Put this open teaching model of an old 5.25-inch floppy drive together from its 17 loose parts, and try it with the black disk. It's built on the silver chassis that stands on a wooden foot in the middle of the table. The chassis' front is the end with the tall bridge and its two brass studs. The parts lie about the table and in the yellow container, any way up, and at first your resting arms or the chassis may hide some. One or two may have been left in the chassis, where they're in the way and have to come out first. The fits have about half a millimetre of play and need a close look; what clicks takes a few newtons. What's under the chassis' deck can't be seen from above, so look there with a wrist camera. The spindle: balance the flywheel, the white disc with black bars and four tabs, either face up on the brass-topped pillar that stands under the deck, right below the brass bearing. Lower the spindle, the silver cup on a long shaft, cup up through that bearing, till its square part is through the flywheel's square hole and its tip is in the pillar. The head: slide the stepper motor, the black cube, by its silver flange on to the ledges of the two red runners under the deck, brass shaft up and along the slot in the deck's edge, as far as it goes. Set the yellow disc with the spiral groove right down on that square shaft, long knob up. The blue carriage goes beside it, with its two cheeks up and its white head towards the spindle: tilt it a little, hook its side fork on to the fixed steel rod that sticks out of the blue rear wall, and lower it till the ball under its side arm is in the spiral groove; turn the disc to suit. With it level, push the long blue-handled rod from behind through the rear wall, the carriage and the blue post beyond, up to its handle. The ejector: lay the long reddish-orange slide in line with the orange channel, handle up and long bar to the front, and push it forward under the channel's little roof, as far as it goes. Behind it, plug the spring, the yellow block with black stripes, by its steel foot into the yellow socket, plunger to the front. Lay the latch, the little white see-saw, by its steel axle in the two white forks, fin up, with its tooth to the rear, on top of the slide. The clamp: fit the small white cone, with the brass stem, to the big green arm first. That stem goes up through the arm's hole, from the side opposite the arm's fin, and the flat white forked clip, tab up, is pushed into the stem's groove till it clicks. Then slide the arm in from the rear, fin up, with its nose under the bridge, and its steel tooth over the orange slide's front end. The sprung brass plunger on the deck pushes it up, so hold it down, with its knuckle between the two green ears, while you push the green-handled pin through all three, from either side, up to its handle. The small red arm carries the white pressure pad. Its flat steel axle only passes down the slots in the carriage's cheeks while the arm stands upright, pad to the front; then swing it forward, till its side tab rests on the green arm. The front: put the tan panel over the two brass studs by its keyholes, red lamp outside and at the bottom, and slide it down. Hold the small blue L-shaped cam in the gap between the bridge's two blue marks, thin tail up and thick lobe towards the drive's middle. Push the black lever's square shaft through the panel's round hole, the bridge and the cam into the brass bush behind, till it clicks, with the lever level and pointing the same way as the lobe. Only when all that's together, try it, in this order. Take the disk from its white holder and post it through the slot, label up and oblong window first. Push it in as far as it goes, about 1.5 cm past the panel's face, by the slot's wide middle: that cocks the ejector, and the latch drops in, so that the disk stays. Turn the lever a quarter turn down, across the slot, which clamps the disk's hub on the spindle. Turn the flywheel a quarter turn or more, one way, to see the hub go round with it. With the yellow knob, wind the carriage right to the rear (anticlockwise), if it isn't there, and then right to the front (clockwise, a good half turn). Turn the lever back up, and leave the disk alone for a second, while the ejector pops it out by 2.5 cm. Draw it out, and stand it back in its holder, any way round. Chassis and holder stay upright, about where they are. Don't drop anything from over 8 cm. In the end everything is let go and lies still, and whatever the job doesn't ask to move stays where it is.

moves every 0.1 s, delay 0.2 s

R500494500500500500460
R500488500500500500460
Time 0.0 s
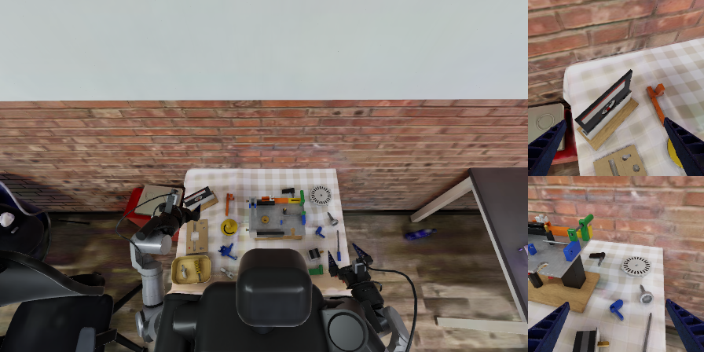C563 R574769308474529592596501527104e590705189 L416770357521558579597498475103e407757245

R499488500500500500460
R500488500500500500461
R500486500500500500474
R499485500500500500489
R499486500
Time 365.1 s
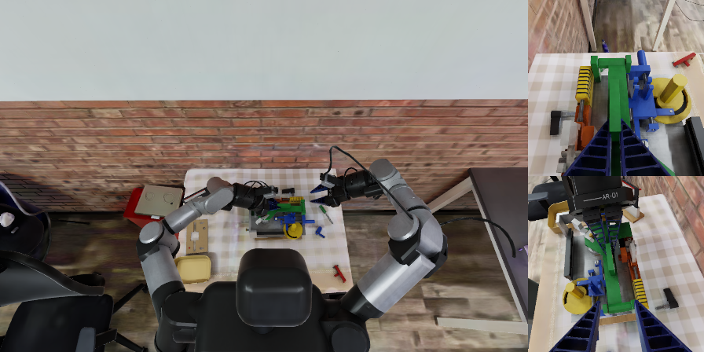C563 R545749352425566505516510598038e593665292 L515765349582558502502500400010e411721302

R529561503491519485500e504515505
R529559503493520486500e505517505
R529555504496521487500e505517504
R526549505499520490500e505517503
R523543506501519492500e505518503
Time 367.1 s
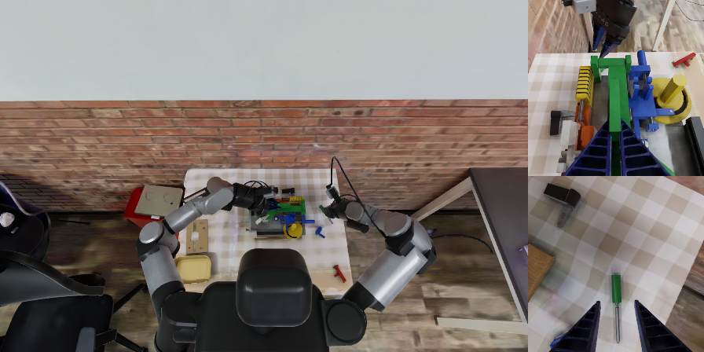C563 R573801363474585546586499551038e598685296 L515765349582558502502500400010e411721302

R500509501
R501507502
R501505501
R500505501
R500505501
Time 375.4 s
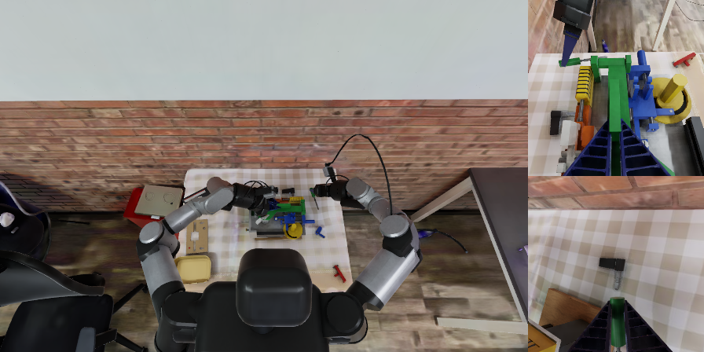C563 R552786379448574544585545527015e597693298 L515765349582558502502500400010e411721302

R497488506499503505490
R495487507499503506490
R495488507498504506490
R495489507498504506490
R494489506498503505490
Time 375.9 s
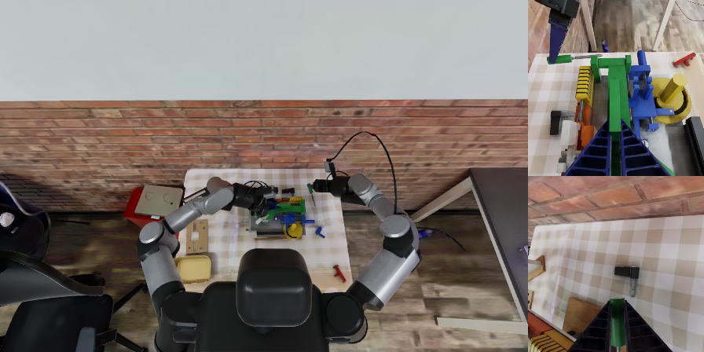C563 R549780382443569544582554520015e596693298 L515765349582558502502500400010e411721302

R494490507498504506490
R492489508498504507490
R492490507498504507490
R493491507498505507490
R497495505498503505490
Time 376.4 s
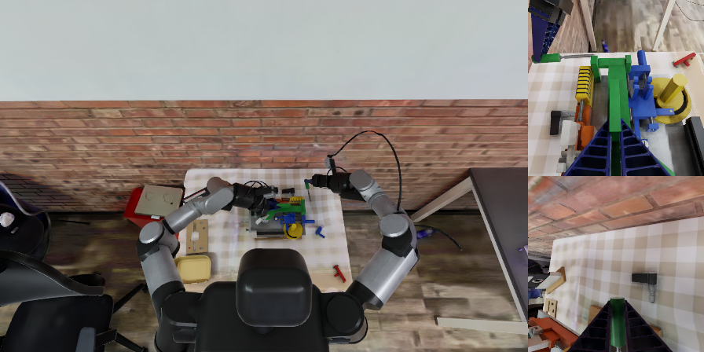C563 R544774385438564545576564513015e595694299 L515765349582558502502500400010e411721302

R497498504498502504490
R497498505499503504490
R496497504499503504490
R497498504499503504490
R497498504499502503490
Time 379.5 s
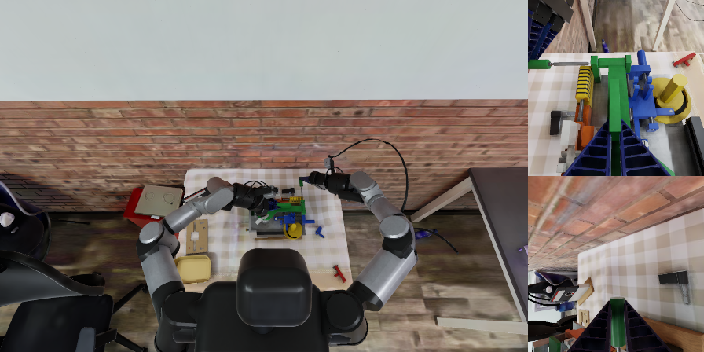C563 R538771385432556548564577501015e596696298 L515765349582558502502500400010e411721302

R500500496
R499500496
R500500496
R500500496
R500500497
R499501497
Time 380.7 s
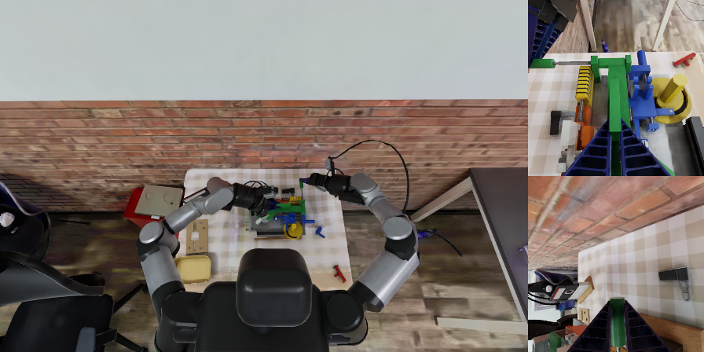C563 R538771383432556547564577501015e598695297 L515765349582558502502500400010e411721302

R499500496
R499501495
R499501495
R500500495
R500500495
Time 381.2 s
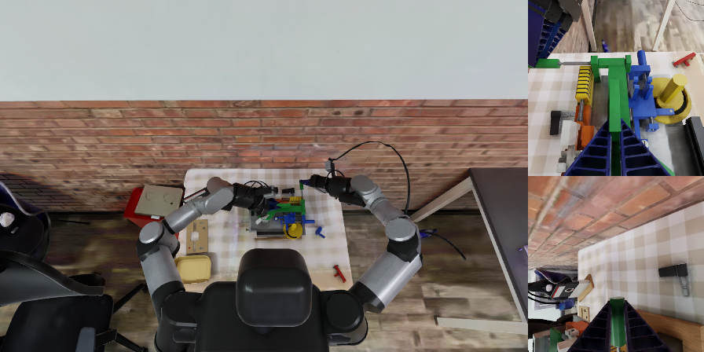C563 R539771381432556548564576501015e599694296 L515765349582558502502500400010e411721302

R499501495
R498501494
R498501496
R498502497
R499502498
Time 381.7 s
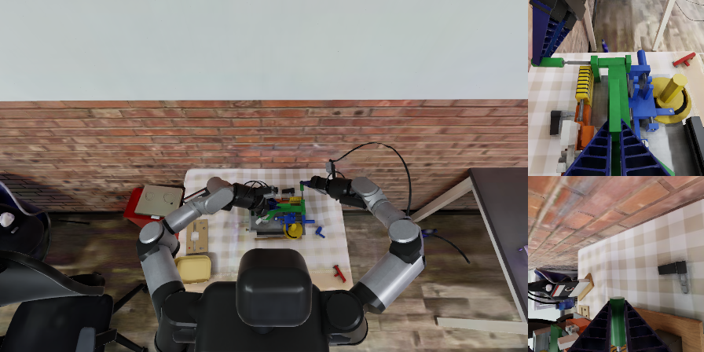C563 R539771379433556548565576501015e601693294 L515765349582558502502500400010e411721302

R499501498
R499501498
R499501499
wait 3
R499501495500499500490
R499501491
R500500491
R501499493
R501499493
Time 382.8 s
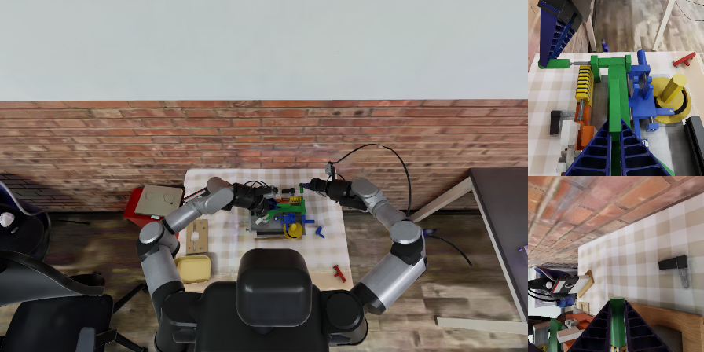C563 R538771376432556547564577502015e602693293 L515765349582558502502500400010e411721302

R501499494
R501499497
R501499497
R501499496
R501499495
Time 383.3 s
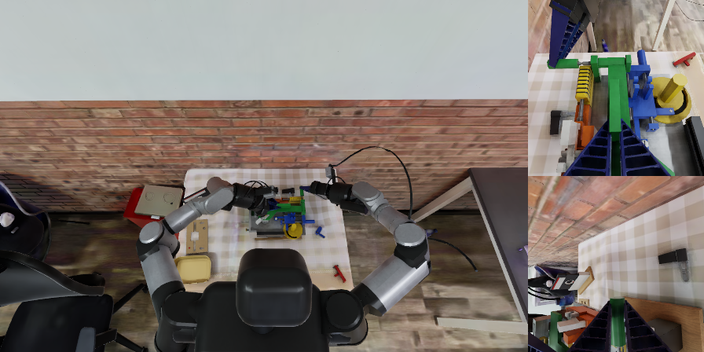C563 R538771373432556547564577502015e604692291 L515765349582558502502500400010e411721302

R501499496
R501499497
R501499497
R501499497
R501499498
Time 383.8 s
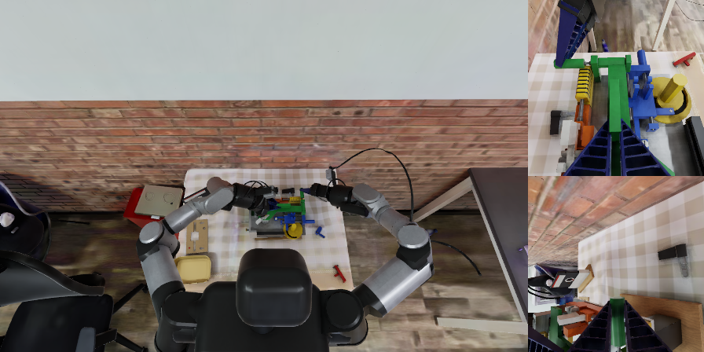C563 R538771371432556547564577502015e605691290 L515765349582558502502500400010e411721302

R501499498
R501499497
R501499498
R501499497
R501499496
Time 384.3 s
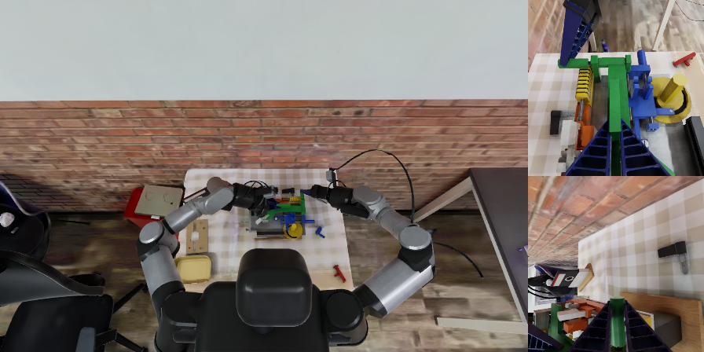C563 R538771369432556547564577502015e606691289 L515765349582558502502500400010e411721302

R501500497
R501500497
R501499496
R501500496
R500500497
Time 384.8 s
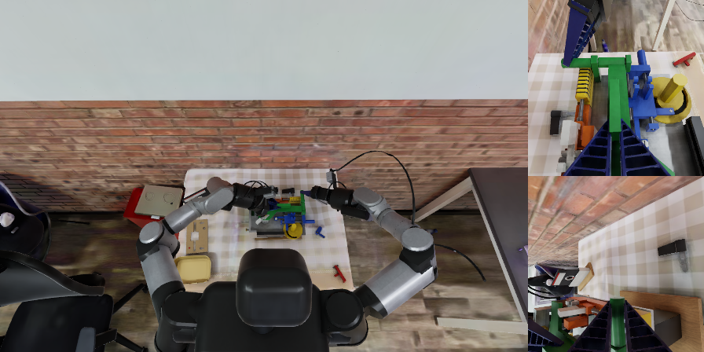C563 R539771368432556548565576502015e606691288 L515765349582558502502499400010e411721302

R500500498
R500500497
R500500497
R500500497
R500500498
R500500498
R500500497
R500500497
R500500498
R500500498
R500500497
R500500497
R500500498499500500514 L500500500500500500515
R500500498499500500509 L500500500500500500515
R500499499500500500505 L500499499500500499511
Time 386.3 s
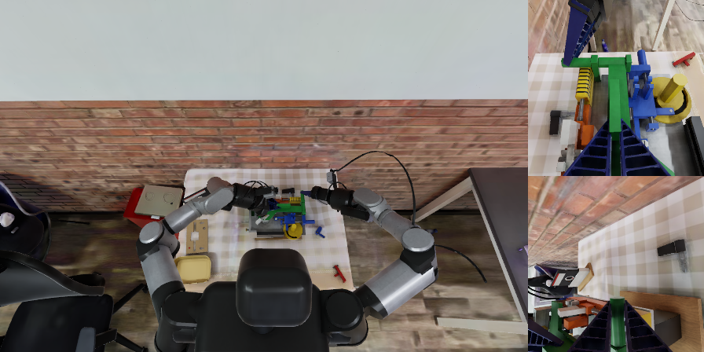C563 R539771368432556547564577501017e607690287 L515765349581558502502500400013e411721302

R501498502
R501499502 L500498499
L501498500
hold
hold
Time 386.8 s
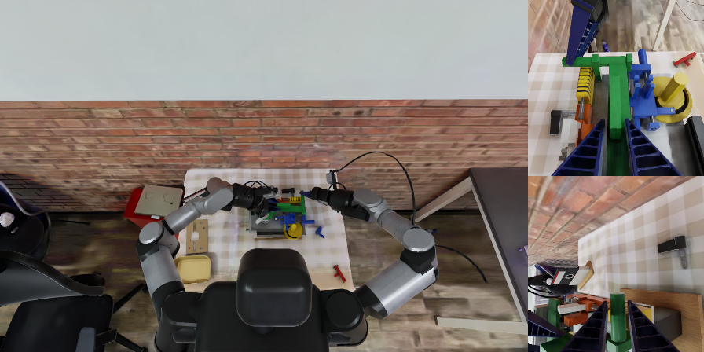C563 R538771367432556547564577501024e607690287 L515765349582558502503500400024e411721302

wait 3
R504496497
R508493494
R507494493
R505494492500499500512
R507493491500499500512
R507494493500499500507
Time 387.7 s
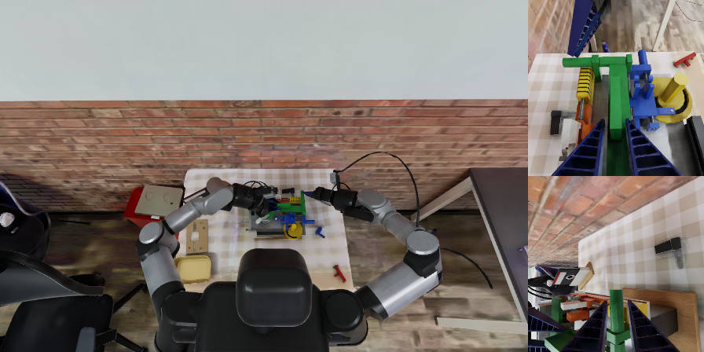C563 R542768366432556548564576501028e608688284 L515765349582557502502500400024e411721302

R502498496
R499500497
R498500498
R499500498
R499500498
R499501498
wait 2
R504501499499502500500e501499498
R517502499497508500500e504495492
R537504500494517500500e507489484
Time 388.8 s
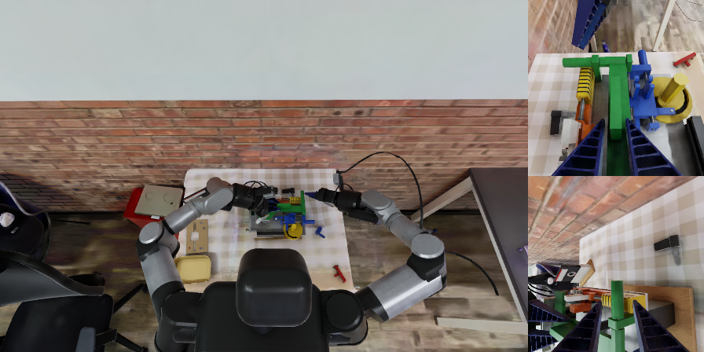C563 R544767364432557547564576501035e610686280 L515765349582557502502500400024e411721302

R554506496491525501500e510486476
R568509489489532502500e511484468
R579513478487538504500e512484460
R584517464486543506500e511487453
R583523449485548509500e509491448
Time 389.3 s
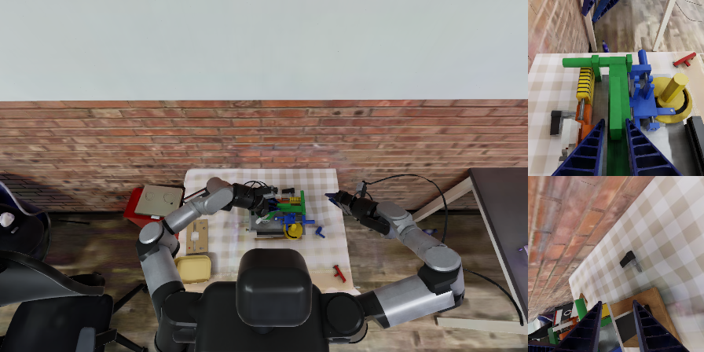C563 R575771360460565565550575456035e615680267 L515765349582557502502500400024e411721302

R573530432484551513500e506496446
R557537418483551517500e503503443
R532543409483550520500e501513442
R505547405483549523500e497519444
R479546410483543524500e494522451
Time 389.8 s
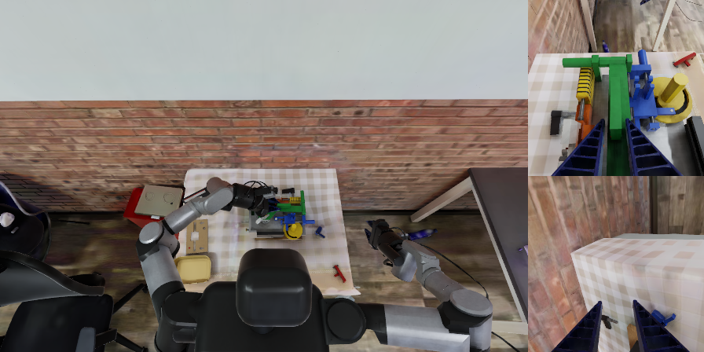C563 R612787324503581558469556423035e618680240 L515765349582557502502500400024e411721302

R460540421483537524500e492524458
R449531435485530522500e491524465
R447522450488523519500e491521473
R455514465490516515500e493517482
R472507481494509509500e496510490
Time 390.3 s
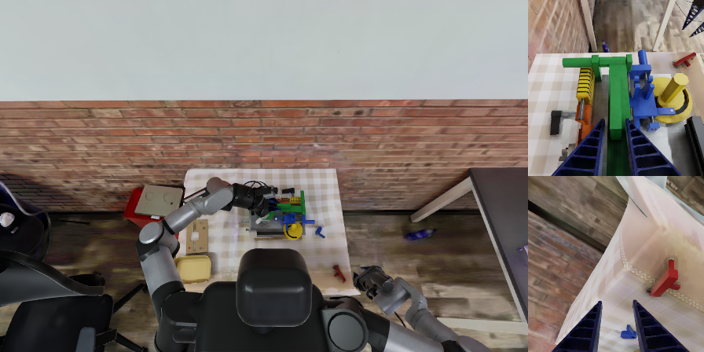C563 R594806284496596529412511453035e615690219 L515765349582557502502500400024e411721302

R489502495498503503500e498504496
R498500499
hold
hold
hold
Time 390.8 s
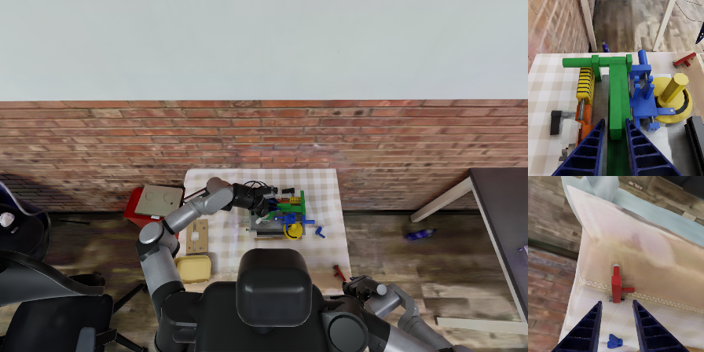C563 R587808280491596525408502460035e614694215 L515765349582557502502500400024e411721302

hold
R500505500
R500509501
R501510502499501500500
R501507502
R501506502
R501507502500501500500
R501507501
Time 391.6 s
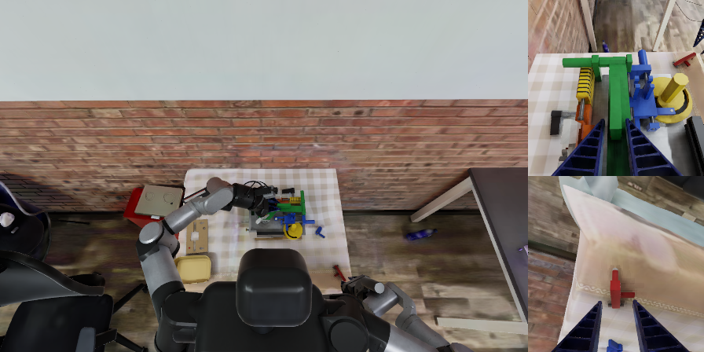C563 R586811280491597524408501460035e614698216 L515765349582557502502500400024e411721302

R501506501
R502506501499501500500
R502504501
R501504501
R501505501
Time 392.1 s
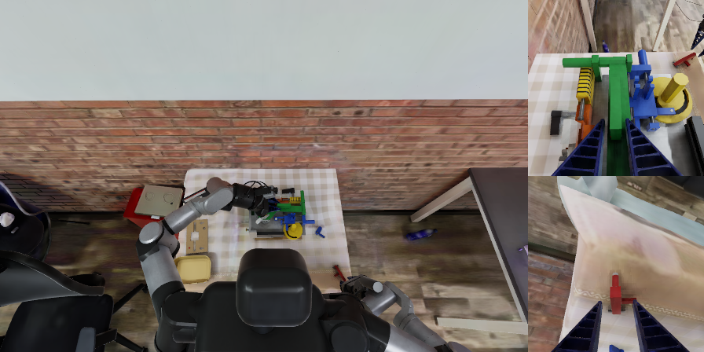C563 R586814281491597523408500461035e614701216 L515765349582557502502500400024e411721302

R501506501
R502504501
R501503501
R501504501
R501506501
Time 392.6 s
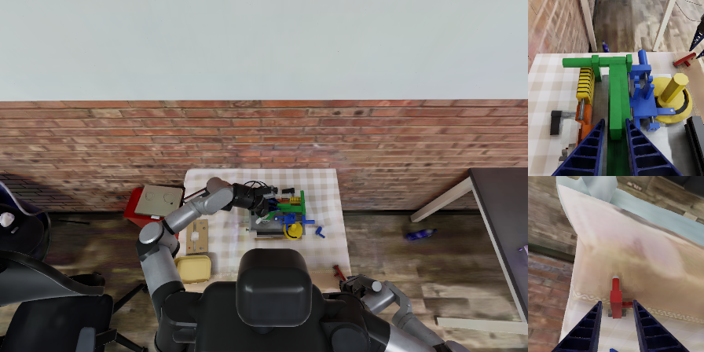C563 R586816282491597523408500461035e614703217 L515765349582557502502500400024e411721302

R502504500
R501503500
R501504501
R501504501
R501504501
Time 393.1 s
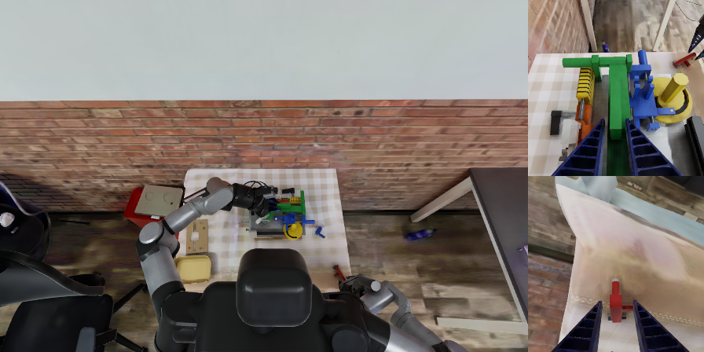C563 R585818282490597523408500462035e614705217 L515765349582557502502500400024e411721302

R501503500500500500465
R502502500500500500465
R502501500500500500479
R501501500500500500489
R501501500500500500489
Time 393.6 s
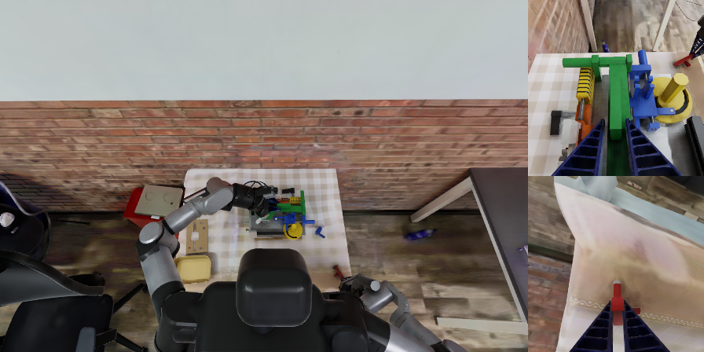C563 R586819282490597523408500461012e614706217 L515765349582557502502500400024e411721302

R502501500500500500489
hold
hold
hold
hold
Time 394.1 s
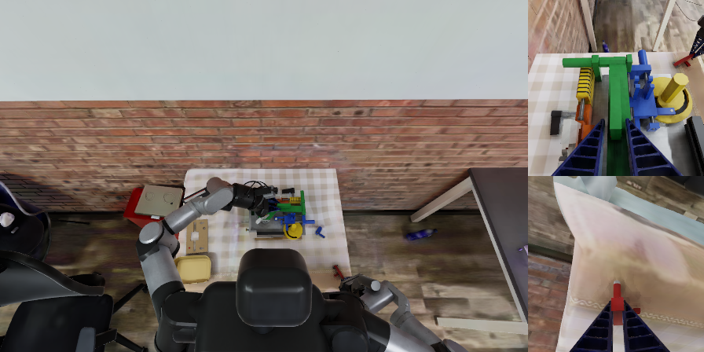C563 R585819282490597523408500461012e614705217 L515765349582557502502500400024e411721302

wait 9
R501497500 L495497500
R501493500 L490493500
R500491500 L486492501
R500495499 L491496500
R500493499 L491496500502501501500
R500488500 L489494499503502501500
R500491501 L492496500
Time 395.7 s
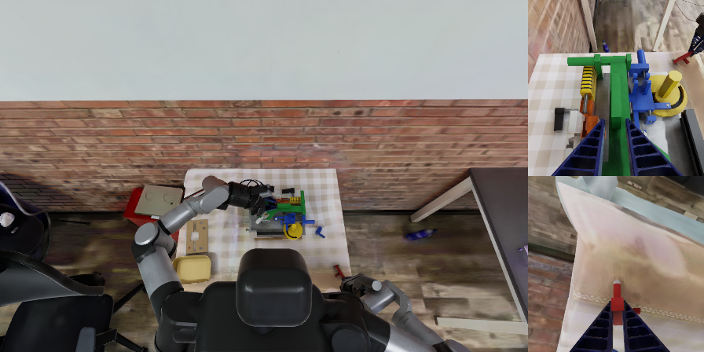C563 R586815282490597523408500462012e614703217 L511761349582558502501501400024e408719301

R500497500 L496498499507503501500
L497498498513506502500
L497496499516507503500
L497496499516507503500
L498496498516507503500
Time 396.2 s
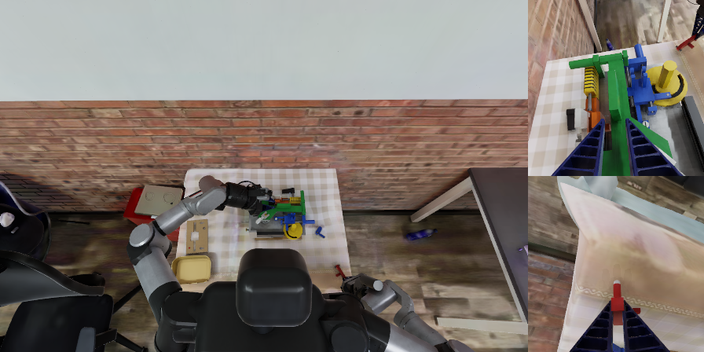C563 R586813282490597523408500462012e615700217 L509759348580559506493519402024e405717300

L498497498516507503500
L497497498516508502500
L497497498515507502500
L497497498515507503500
L498497498516508503500
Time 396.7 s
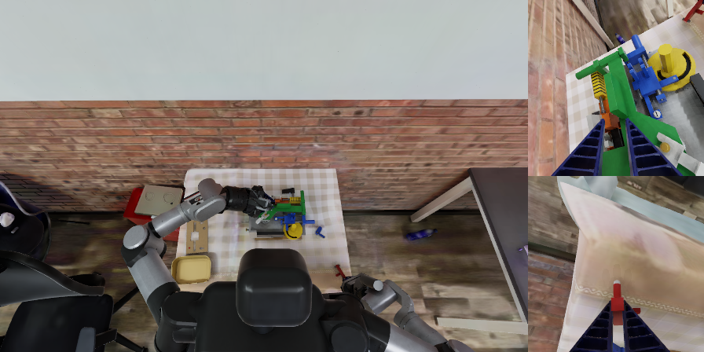C563 R586813282490597523408500461012e615700217 L508756348578561513479546414024e401715298

L497497498516507503500
L497497498516507503500
L498497497516507502500
L497498498515507502500
L497499497515507503500
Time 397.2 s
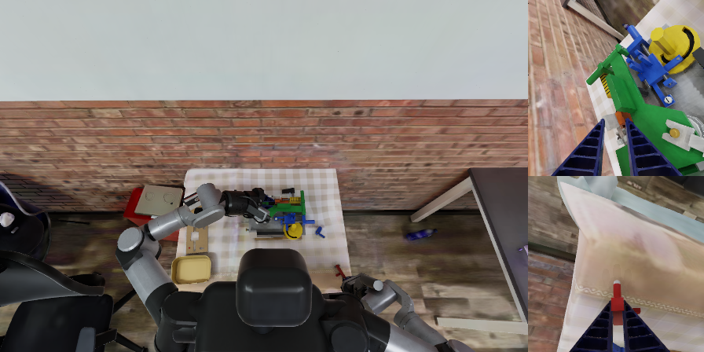C563 R586813282490597523408500461012e615700217 L508753348578559521465569436024e398714296

L497498498516507503500
L498497497515508503500
L497497498515507503500
L498499499509503501500
L498501498508504501500
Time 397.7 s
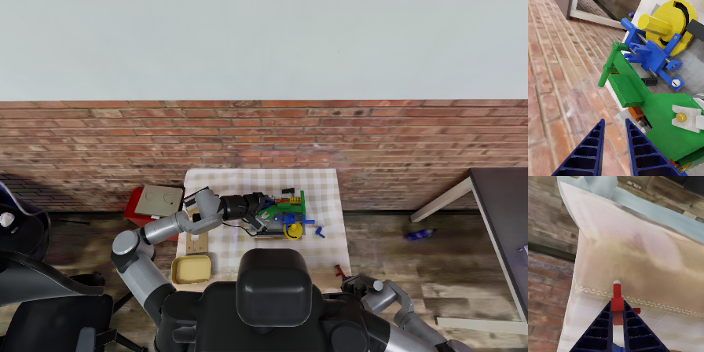C563 R586813282490597523408500461012e615700217 L507751347578556528454581465024e395714293

L497499498513506502500
L497500499509504502500
L498500498508504502500
L498498499513506502500
L498499498509504502500
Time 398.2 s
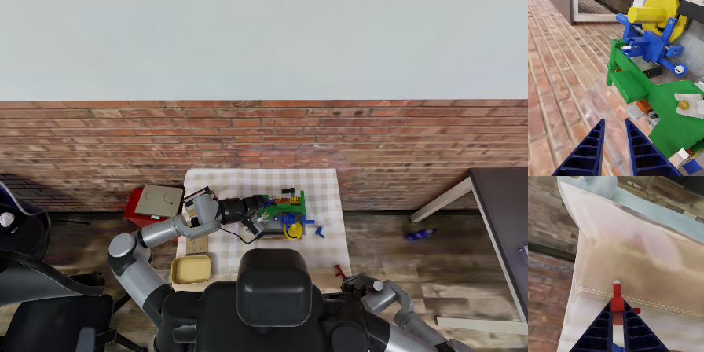C563 R586813282490597523408500461012e615700217 L506749347579553531449585484024e393713291

L497500498508504502500
L497498499513506502500
L497500499509503502500
L498500498509504502500
L498498498513506502500
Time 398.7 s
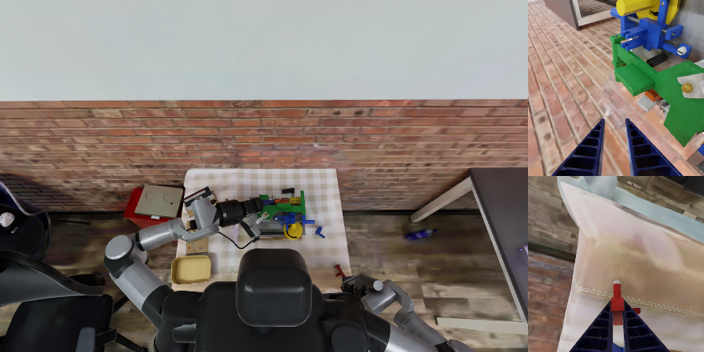C563 R586813282490597523408500461012e615700217 L506748346580550535446584506024e391713289

L497500499508504502500
L498502498
hold
hold
hold
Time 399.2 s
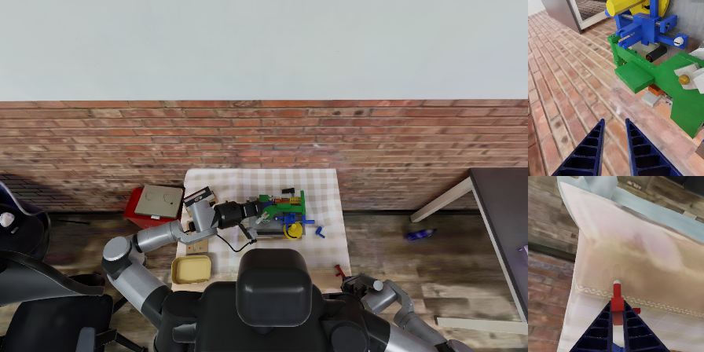C563 R586813282490597523408500461012e615700217 L506747346581547535444581519024e390712288

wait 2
R500500504501499499490e500502499
R501497515505497499490e500504501
R500493531510493498490e501507503
R502489545516489496490e501510505
R500483558520486495490e502512507
R498476565523483493490e502514510
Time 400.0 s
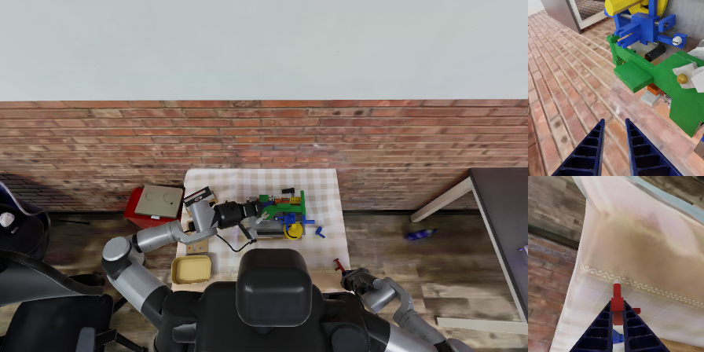C563 R586810294490593536413509452012e615703219 L505747346581548535444581519024e390712288

R493466573528479491490e503516512
R487457575531477489490e503517515
R481448575533475488490e503518518
R473440570534473486490e502518521
R467434562537472483490e502518523
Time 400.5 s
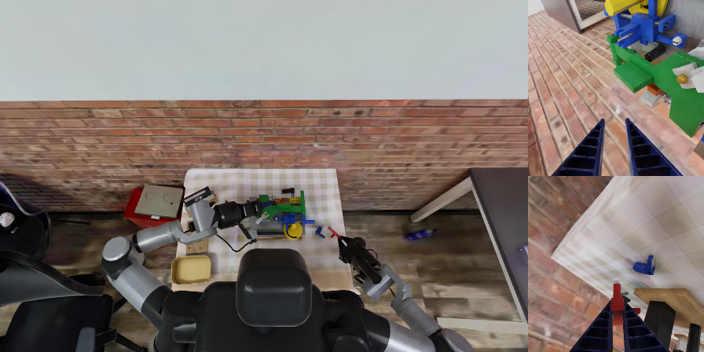C563 R579790332480565574442553438012e616710226 L505747346581548535444581519024e390712288

R458430551538470481490e501517525
R453431538538470480490e501515529
R449434526539469478490e500514531
R447442513539469477490e499513532
R448450502539470476490e498510533
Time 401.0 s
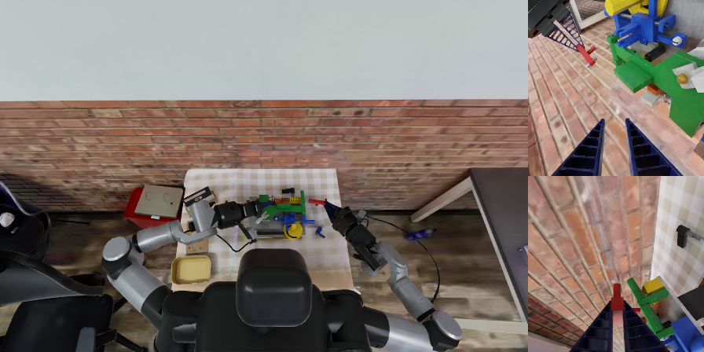C563 R554753355446518582499598478012e616718239 L505747346581548535444581519024e390712288

R451460493538471476490e497507533
R455472486537471476490e496505534
R462483483535472476490e495503534
R470493482533474476490e495500533
R478501483531475476490e494498531
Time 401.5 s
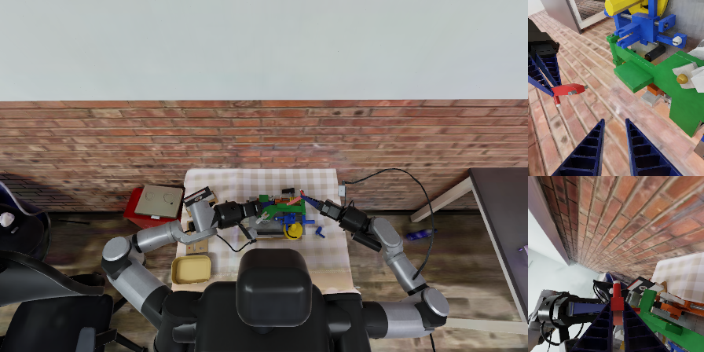C563 R529735348411503545531576556012e615721256 L505747346581548535444581519024e390712288

R486507486528476477490e493496530
R493510490525478479490e493494529
R499512493521481481490e493493525
R503512496518483482490e494493522
R506510499516485484490e494493520
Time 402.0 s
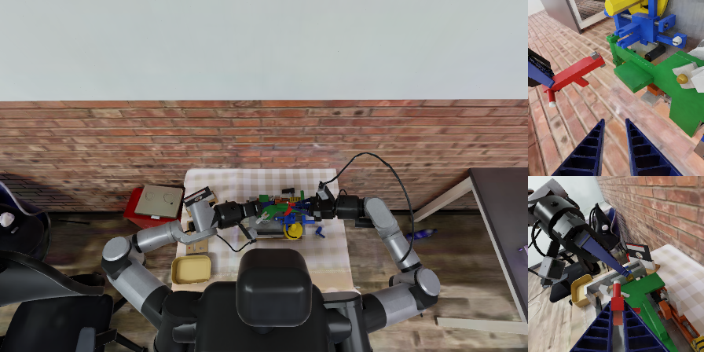C563 R523740340405528511518525595012e612719271 L505747346581548535444581519024e390712288

R507508501513488487490e494494517
R507507502509490489490e495495513
R505504502506493492490e496496510
R503501502504496496490e498498505
Re499500502
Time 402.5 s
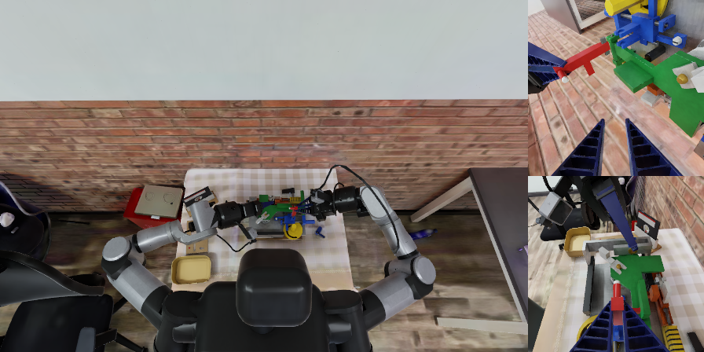C563 R527744339413549499500501600012e609716278 L505747346581548535444581519024e390712288

hold
hold
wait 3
R500502501
R500504500
R500505500
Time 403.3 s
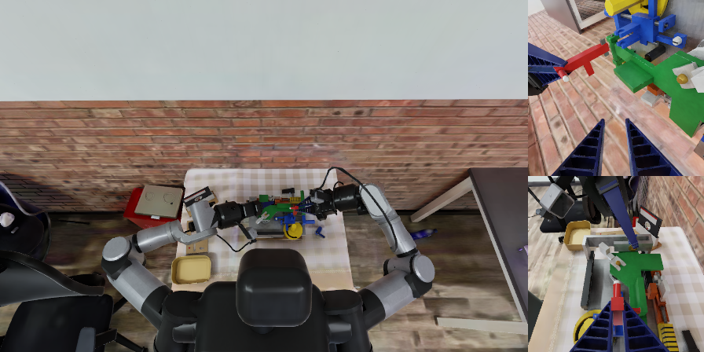C563 R527745339413550498498499600012e609715279 L505747346581548535444581519024e390712288

R500505500e504492498
R500505500e505490498
R502505500
R501505500
R501504501
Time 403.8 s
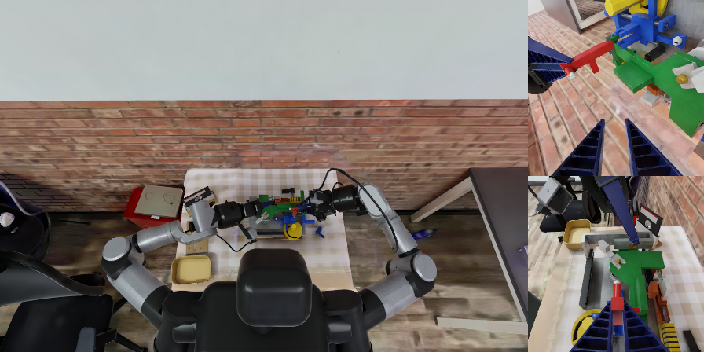C563 R527747339413550498498499600012e609714279 L505747346581548535444581519024e390712288

R501503500
Re502496498
hold
hold
hold
